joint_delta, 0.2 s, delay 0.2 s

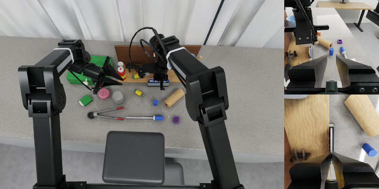R joints 20 147 120 -59 -5 -70, 465 -75 73, 0 7 -100, -100 1 0, 3. L joints -1 151 116 -89 66 -57, 407 88 167, -23 -91 -33, -97 23 6, 19. Camera 90 -10 814, 37 2 -93, 0 -100 -2

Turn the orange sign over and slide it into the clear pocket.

R514525518498532517497 L537341321779275753519
